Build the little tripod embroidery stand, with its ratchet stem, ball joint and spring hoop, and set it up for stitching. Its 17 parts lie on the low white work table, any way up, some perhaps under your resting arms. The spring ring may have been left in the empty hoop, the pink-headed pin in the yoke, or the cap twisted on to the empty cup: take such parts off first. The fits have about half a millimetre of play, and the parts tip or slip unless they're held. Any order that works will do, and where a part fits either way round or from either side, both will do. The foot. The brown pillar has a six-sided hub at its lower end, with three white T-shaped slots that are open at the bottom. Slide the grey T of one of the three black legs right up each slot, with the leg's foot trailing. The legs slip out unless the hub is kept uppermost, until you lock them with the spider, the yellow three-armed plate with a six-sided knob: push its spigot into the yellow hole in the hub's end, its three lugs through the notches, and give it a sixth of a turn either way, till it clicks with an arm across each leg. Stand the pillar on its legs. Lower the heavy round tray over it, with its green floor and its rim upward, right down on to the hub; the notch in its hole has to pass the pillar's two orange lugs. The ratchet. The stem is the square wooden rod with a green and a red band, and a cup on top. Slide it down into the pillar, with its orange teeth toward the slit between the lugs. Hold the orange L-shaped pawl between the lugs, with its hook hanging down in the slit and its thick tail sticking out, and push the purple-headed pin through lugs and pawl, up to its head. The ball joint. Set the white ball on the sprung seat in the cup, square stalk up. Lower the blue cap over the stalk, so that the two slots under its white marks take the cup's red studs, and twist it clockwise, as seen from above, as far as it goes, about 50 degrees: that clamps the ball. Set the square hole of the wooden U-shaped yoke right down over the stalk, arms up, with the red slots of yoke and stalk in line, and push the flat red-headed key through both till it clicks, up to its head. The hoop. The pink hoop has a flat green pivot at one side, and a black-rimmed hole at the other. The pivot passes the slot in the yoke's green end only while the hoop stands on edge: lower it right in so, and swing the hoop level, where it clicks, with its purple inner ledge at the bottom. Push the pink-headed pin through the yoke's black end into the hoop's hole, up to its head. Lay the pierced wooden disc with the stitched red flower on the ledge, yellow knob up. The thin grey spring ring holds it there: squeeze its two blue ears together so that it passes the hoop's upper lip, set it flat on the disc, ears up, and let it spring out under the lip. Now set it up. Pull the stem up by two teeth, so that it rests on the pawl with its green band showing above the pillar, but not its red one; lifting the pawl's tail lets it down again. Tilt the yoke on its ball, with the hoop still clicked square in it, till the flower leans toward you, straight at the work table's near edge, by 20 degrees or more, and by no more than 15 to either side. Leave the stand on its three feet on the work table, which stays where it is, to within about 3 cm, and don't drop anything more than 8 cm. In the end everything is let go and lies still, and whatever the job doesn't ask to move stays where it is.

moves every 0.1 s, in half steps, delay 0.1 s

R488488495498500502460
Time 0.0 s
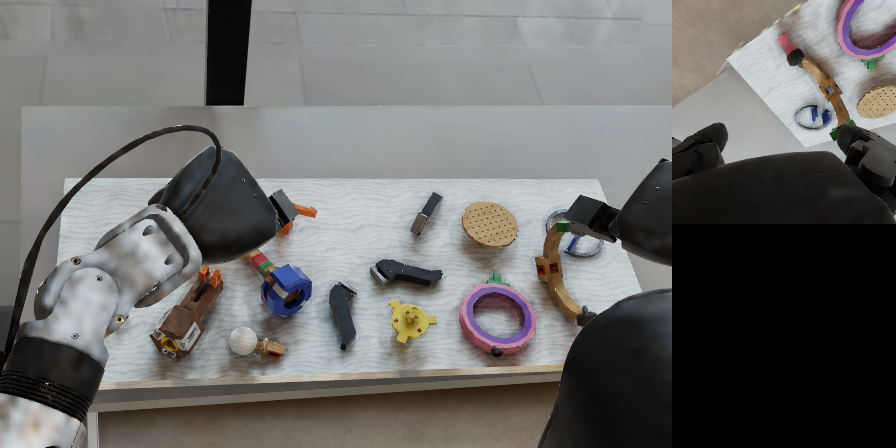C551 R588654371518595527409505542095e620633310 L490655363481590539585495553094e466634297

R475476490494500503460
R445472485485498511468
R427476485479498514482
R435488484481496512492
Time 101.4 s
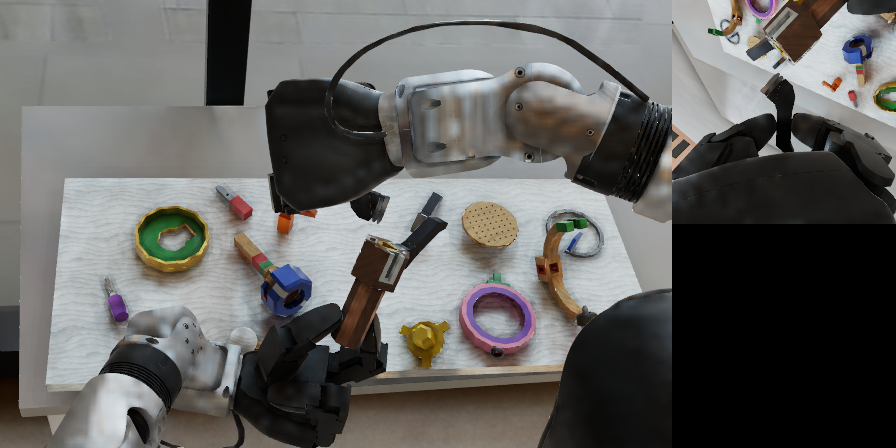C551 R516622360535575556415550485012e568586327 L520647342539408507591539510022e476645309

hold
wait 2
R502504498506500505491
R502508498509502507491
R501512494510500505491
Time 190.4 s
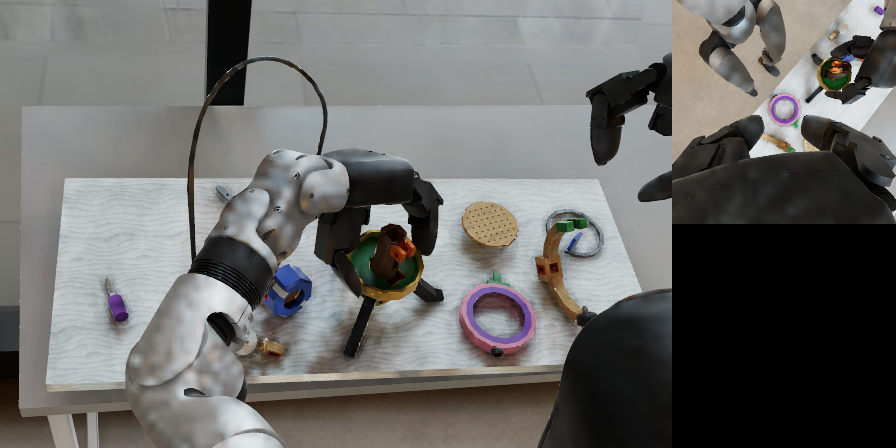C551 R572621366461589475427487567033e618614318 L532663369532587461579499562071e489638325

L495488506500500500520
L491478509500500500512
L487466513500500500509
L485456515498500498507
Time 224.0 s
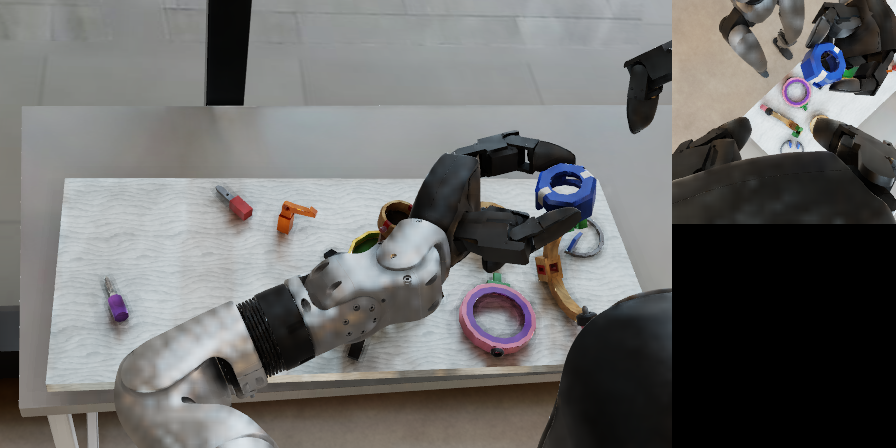C551 R576612366479595478418495556057e614609322 L559624362594466491510502599045e487641323

R447492489510482459507
R445494491512482459506
R445500491512484461506
R447502489512484461505
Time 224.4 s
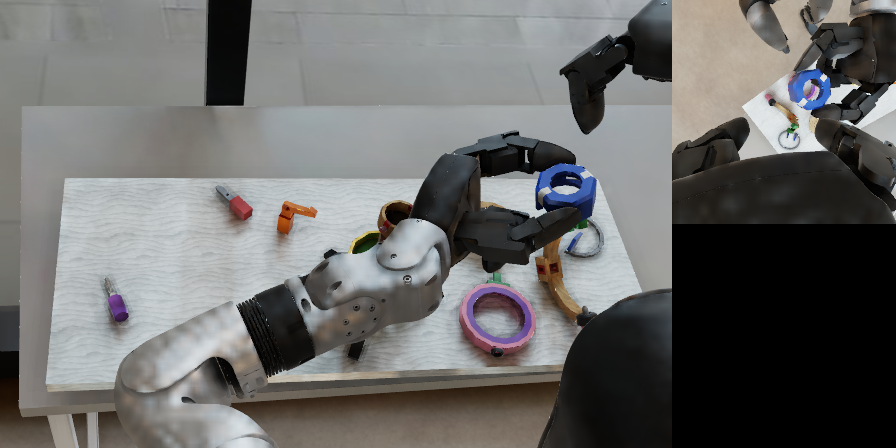C551 R565610363505599484411511544059e608605327 L559624362594466491510502599045e487641323

R468504495509490473505
R472510495508492475505
R472514495508492475505
R467512493510488475505
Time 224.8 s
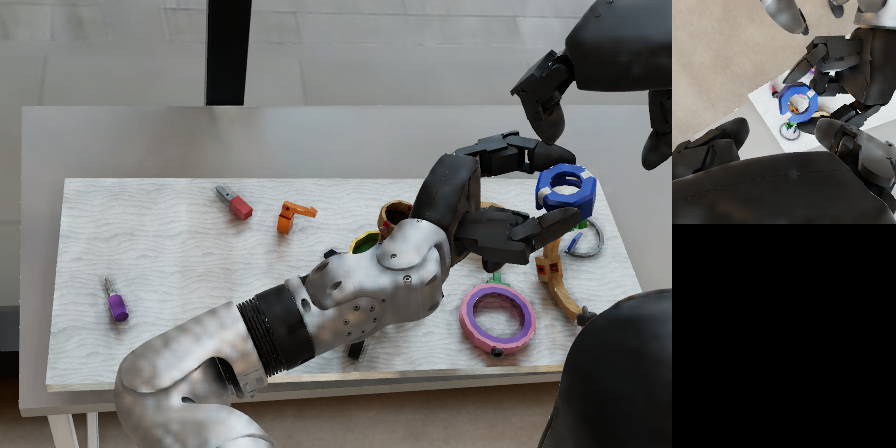C551 R559611361521597490410523538059e603603330 L559624362594466491510502599045e487641323

R482508498508494483505
R494512501505498488505
R500516502503500492505
R500518502503500494505
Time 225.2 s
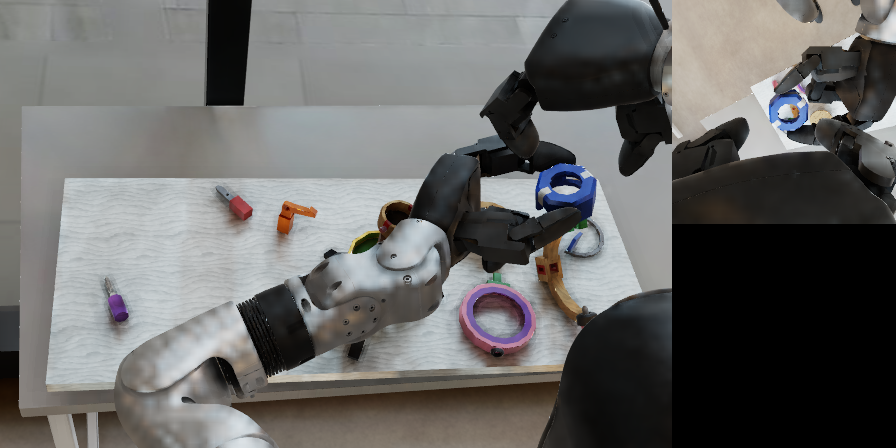C551 R557613360529596493411529535059e601602332 L559624362594466491510502599045e487641323

R502518504504500496505
R502518504504500496505
R502518502
R502514502
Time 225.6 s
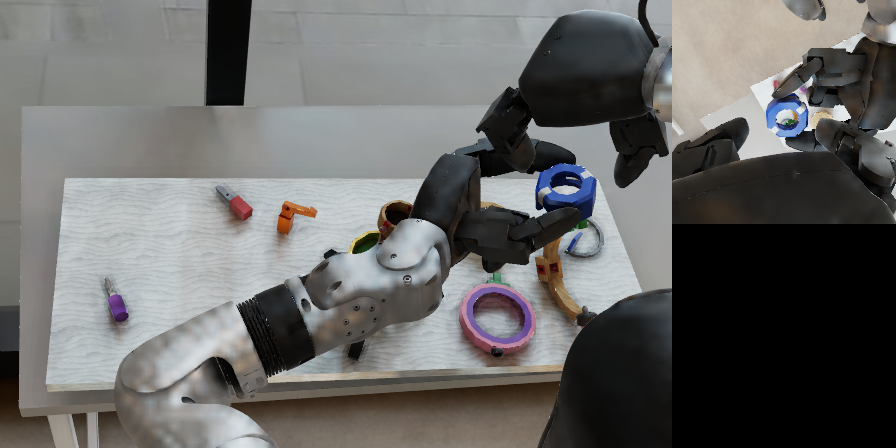C551 R557616360530595494411530534060e602603331 L559624362594466491510502599045e487641323

R502508504
R499504506
R499502506
R500502504
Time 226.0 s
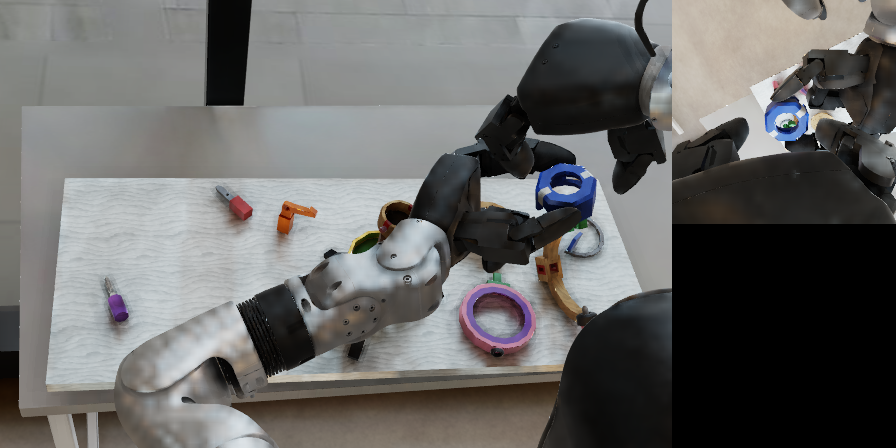C551 R557617360530595494411530534060e602604331 L559624362594466491510502599045e487641323

R500502504
R500502504
R500502504
hold
hold
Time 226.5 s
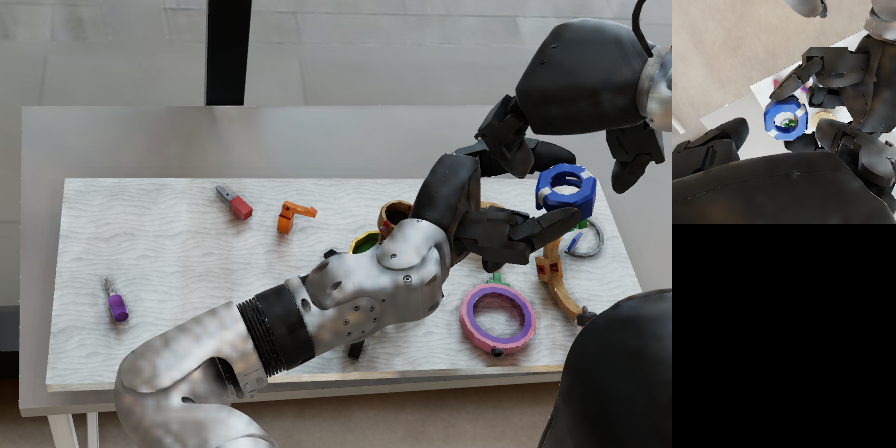C551 R557617360531595495411530535060e602604331 L559624362594466491510502599045e487641323

hold
hold
R502510500
R506518501
R508522499500498498500
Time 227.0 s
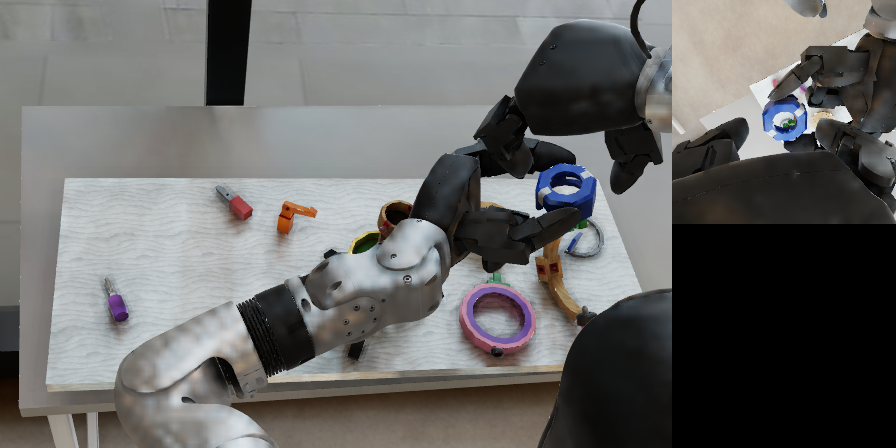C551 R558619361531595494411531535060e602605331 L559624362594466491510502599045e487641323

R506512499
R504510498
R504512498
R504512498
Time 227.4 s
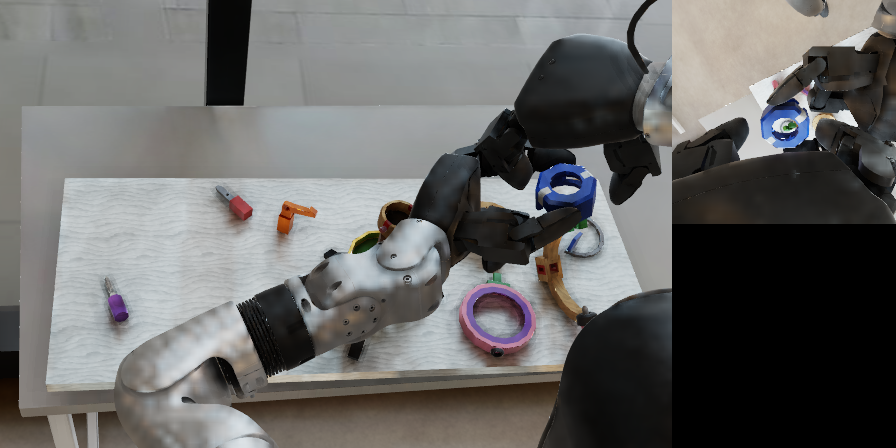C551 R559621360531595495411531534060e604606331 L559624362594466491510502599045e487641323

R504510500502498500500
R504510500
R504508498
R502506498
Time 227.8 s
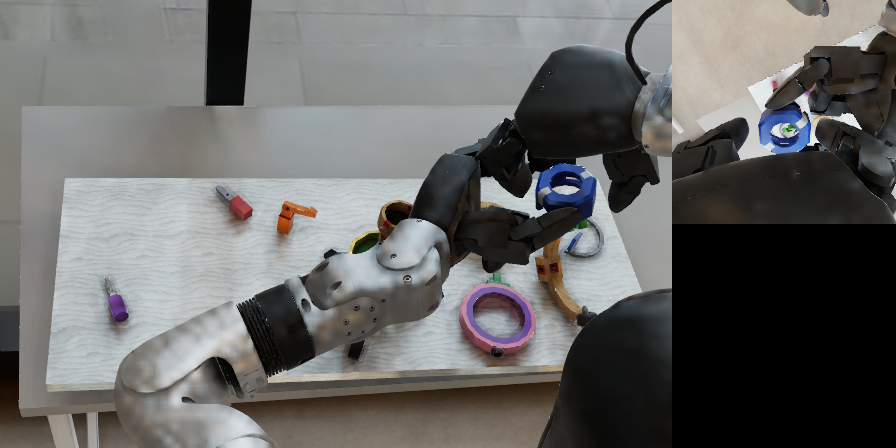C551 R559623360531595495411531534060e605607330 L559624362594466491510502599045e487641323

hold
hold
R502500500500500498460
R502500500500500498460
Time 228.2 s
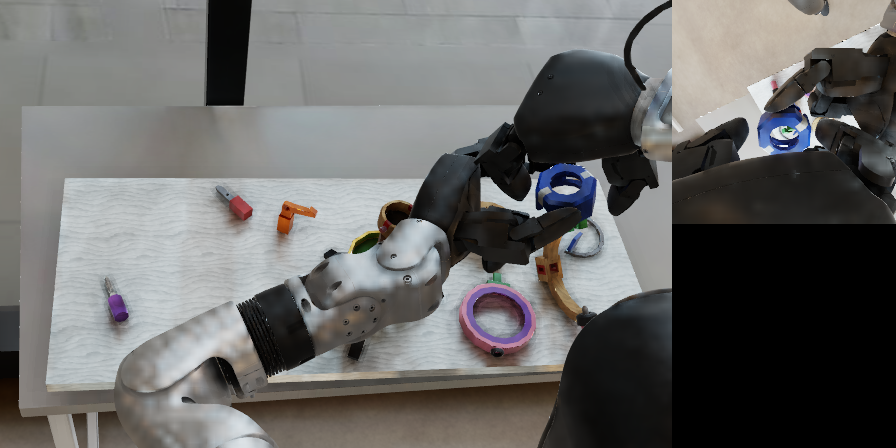C551 R559624360531595496411531534053e605608330 L559624362594466491510502599045e487641323

R502500500500500498460
R502498500500500500460
R502498500500500500460
R502498500500500500460
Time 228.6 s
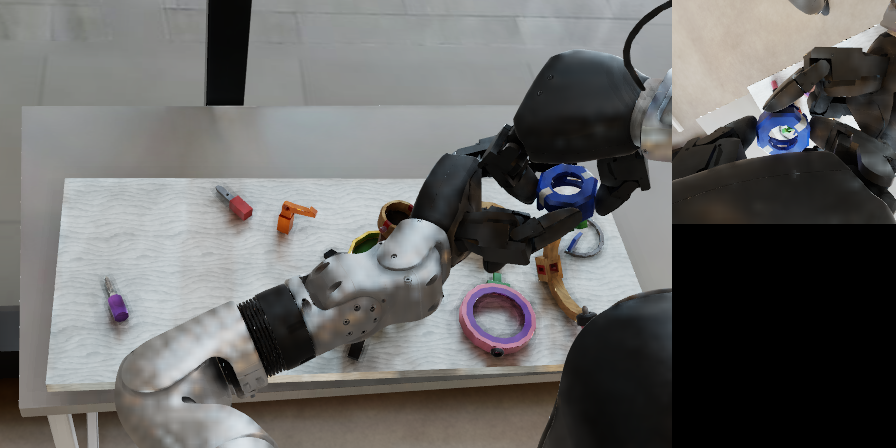C551 R559624360531595496411531534044e605608330 L559623362594466491510502599045e487641323

hold
hold
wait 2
L500500500500500500518
L500500500500500500518
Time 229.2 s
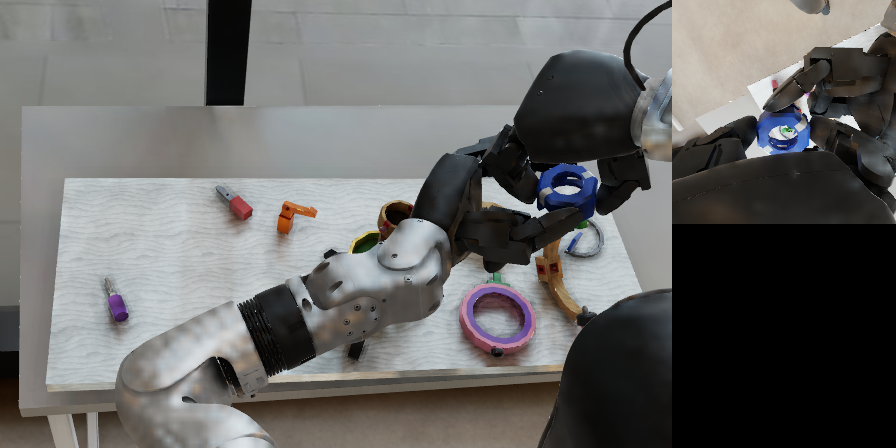C551 R559624360531595496411531533044e605608330 L559623362594466491510502599045e487641323

L490504501500500500515
R496500500 L480506502500500500510
R494500499 L484506501500502500508
R494500497 L486502497500502498506
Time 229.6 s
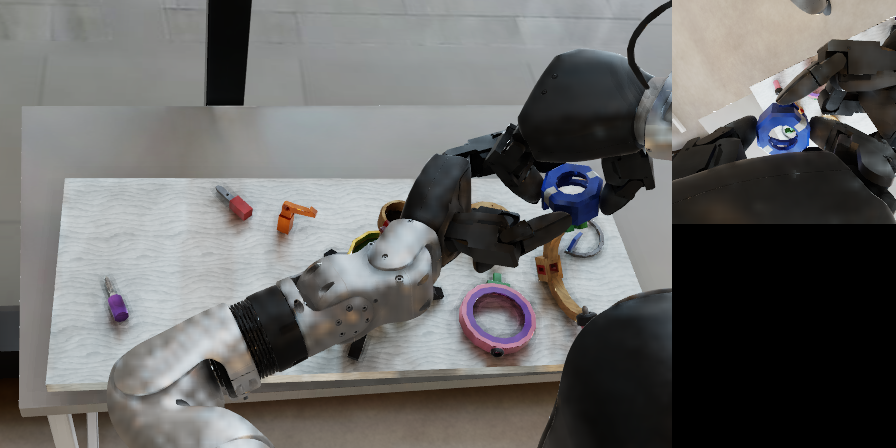C551 R560624360532595495411531534043e605607330 L557625363594467492509503600052e486640322

R496500498 L486502497500502498505
L482502498500502498505
L484500499500502498505
L486502499500502498505
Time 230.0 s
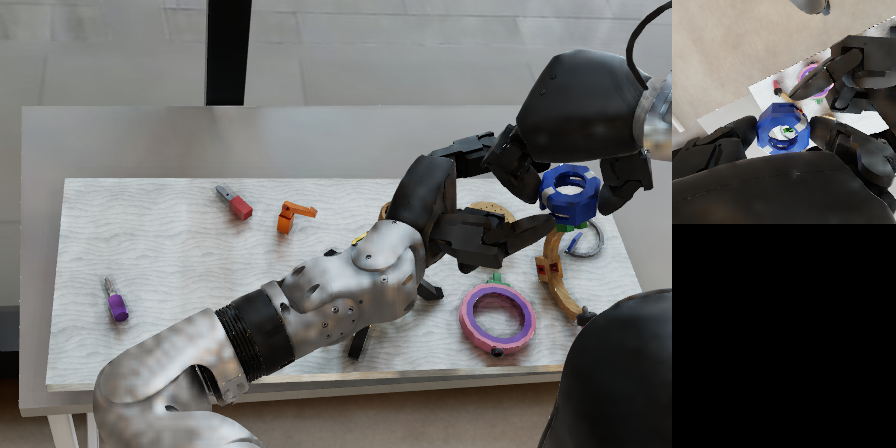C551 R560624360531595496411531534043e605607330 L554625362594467491510502599052e484640320

L484504501500500498505
L486506503498500498505
L490508503498498500505
L494508503498498502505
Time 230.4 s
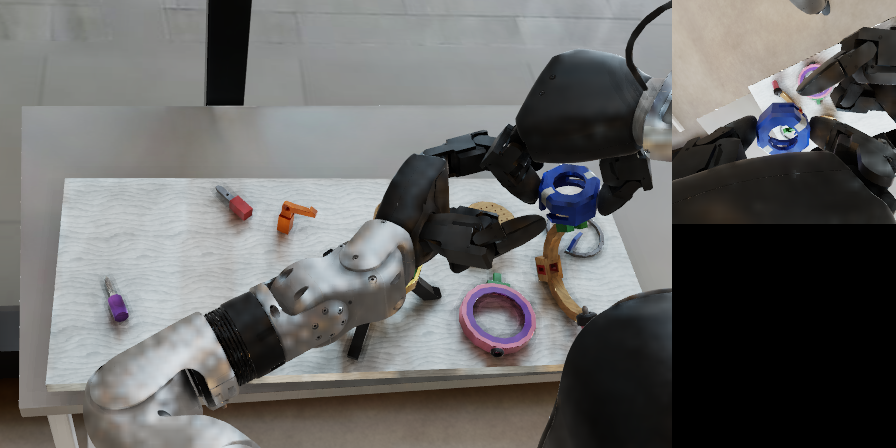C551 R559624360532595496411531534043e605607330 L552625362593465489512501599053e482641319

L496508504498498502505
L496508504
L496508504
L496508504
L498508504
L498508504
L500508502
L500506500
L500506502
L500506502
L500506502
L500506500
L500506500
L500506500
L500506502
L500506502
L500506502
L482500502501504506500
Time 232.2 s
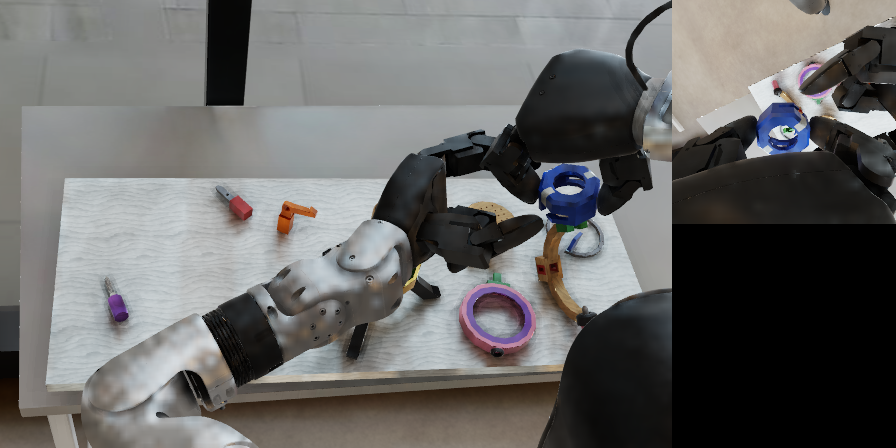C551 R559624360531595496411531534043e605607330 L552625362593465489512500599053e481640319

L462496503507508513500
L443500507512510521500
L437500506518514526500
L431500508522512528500
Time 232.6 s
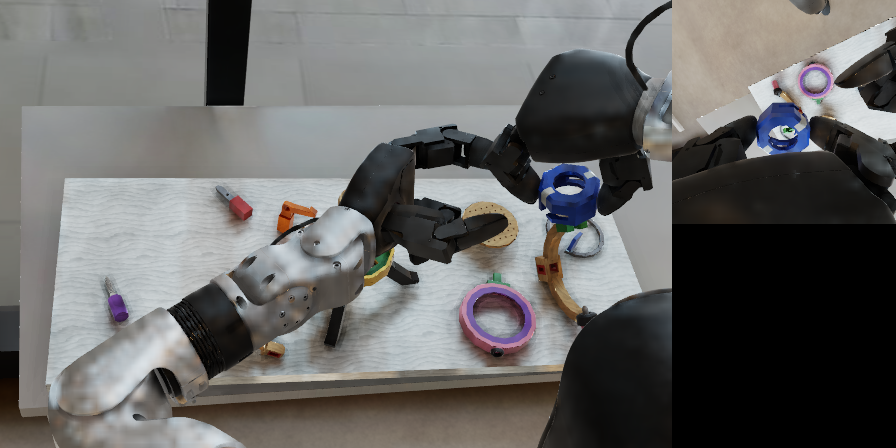C551 R559624360531595496411531534043e605607330 L543627363596477484516497599053e476635316

L425500507524510528500
L441496505520506520500
L442494501520504518500
L436494498522504518500
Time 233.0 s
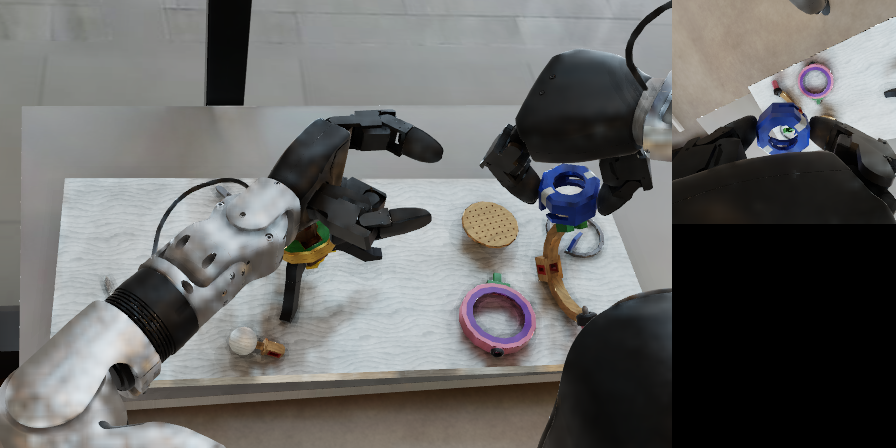C551 R559624360531595496411531534043e605607330 L530630365598495480520491598053e471630311

L432492498524504518500
R495498510500500502490 L430490494524504518500
R490496517501500506490 L431490486526504518500
R490496523501502508490 L429490483526504518500
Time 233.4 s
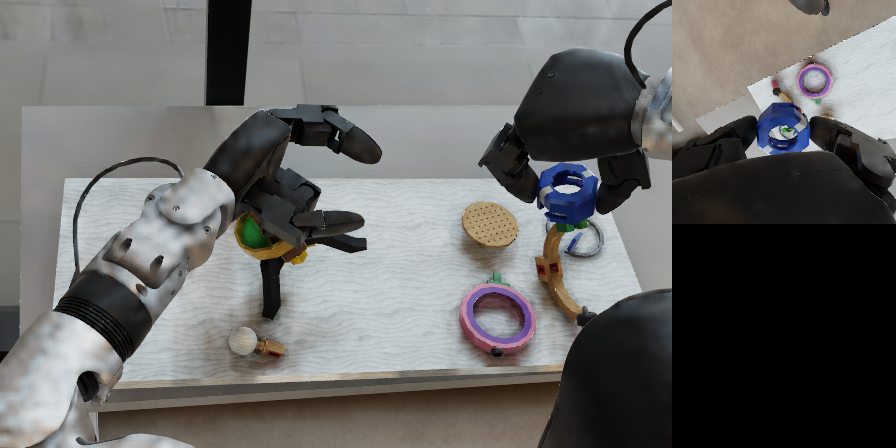C551 R558623361530595496410529533043e605608331 L516632365598511482519485597053e467627306

R489518535503504510490 L434494478526504518500
R484540545503504512490 L434500474524504518500
R484552547503504510490 L440502474522504518500
R484556547503504510490 L456500478521506514500
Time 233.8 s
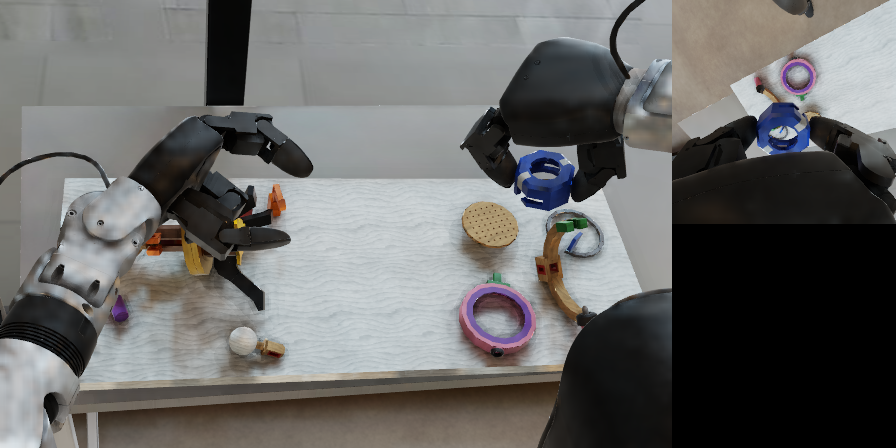C551 R555628367522597496409522535043e603611333 L503635361596525484521479595053e465625300

R482562547503504510490 L466500481517506510500
R484566547503504512490 L472502481515504507500
R484568545505504511490 L485494489512504505500
R486568543505502511490 L497488494510504501500
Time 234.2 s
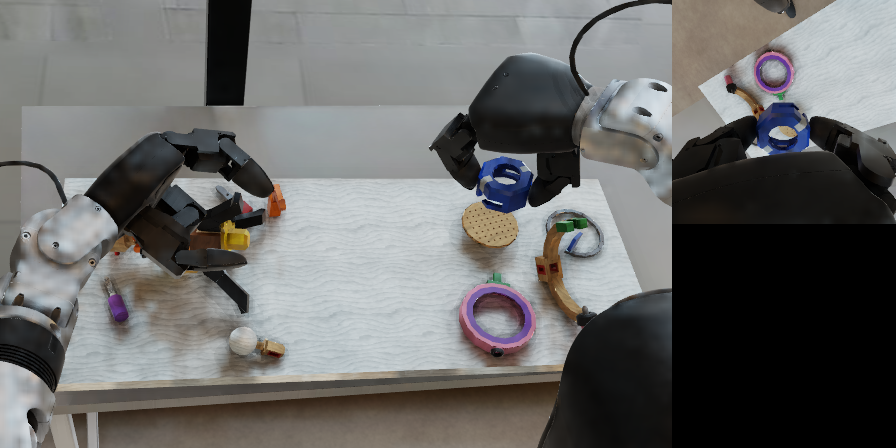C551 R551639375514599496408514537043e600618335 L497638358594532486522475594053e464624297

R486568541505502511490 L502484498508506499500
R488570541503502510490 L504484498508506499500
R488572539503502508490 L504484498506504499500
R489572537503502508490 L506484499508504499500
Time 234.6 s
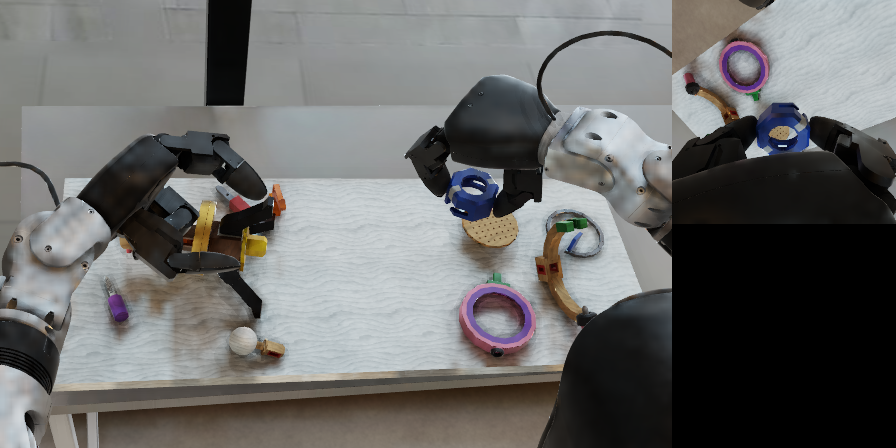C551 R548652382506600498408506538043e596624336 L497638358594532485523475594053e464624297

R491574533503502506490 L504486498506504499500
R493578532503502506490 L502490500
R496570526 L502496500
R500564518502502502490
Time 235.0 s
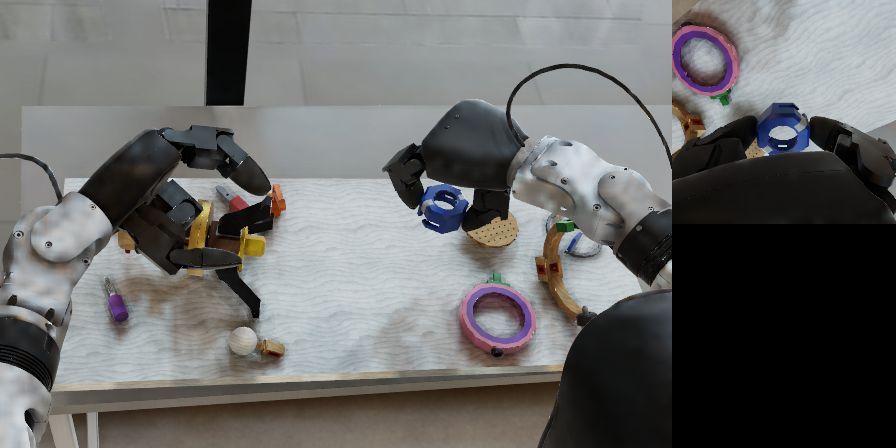C551 R545665387500600499408501539043e589630337 L497636357593533485525472593053e464624297

R503562512
R505550507
R508536503
R506524499
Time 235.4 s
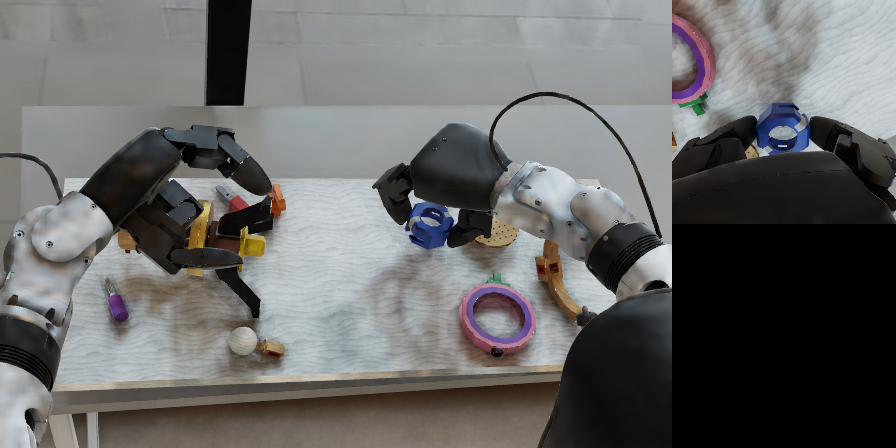C551 R545673389499600500409499541043e584633338 L497636357593532484525472593053e464624297

R502520496
R500514496
R500514496
R500512496
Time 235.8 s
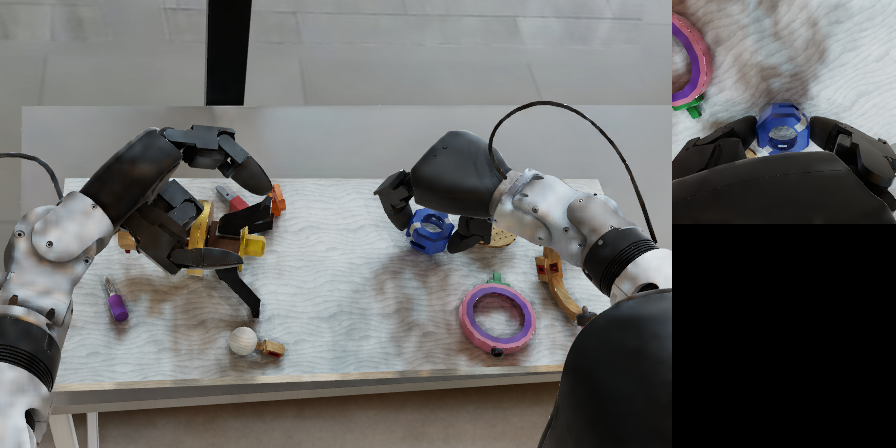C551 R545675389499600500409499541043e583634337 L497636357593532484525472593053e464624297

R500512496
R500508496
R500506496
R500506496500496498525
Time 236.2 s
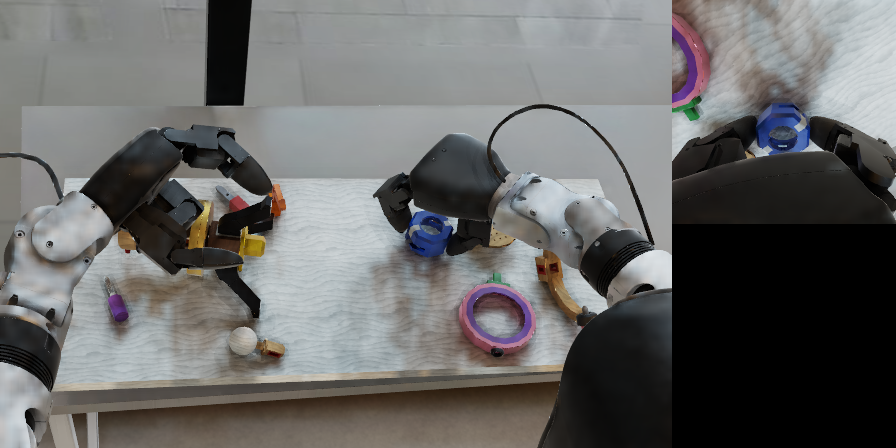C551 R545676389499600500409499541043e583634337 L497636357593532484525472593053e464624297

R500504496500496498525
R500504498500498498522
R498502498500498500515
R500500500500500500510
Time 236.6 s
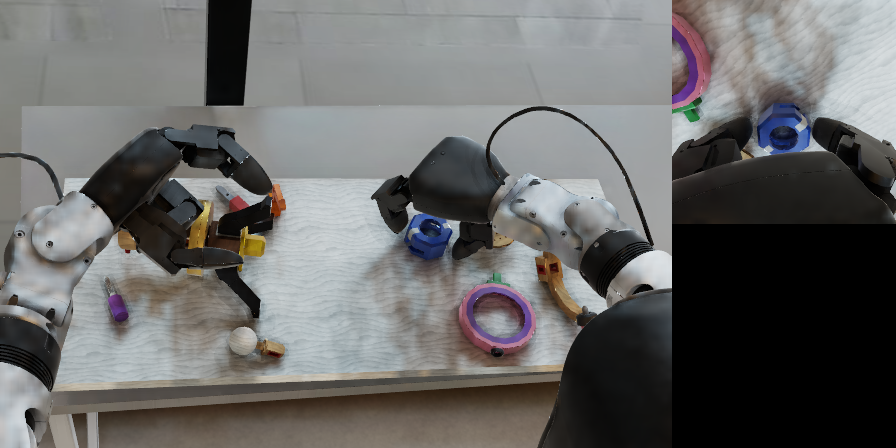C551 R545676389500600500408500540056e583634337 L497636357593532484525472593053e464624297

R500500500500500500508
R500500500500500500507
R500500500500500500506
R500500500500500500505
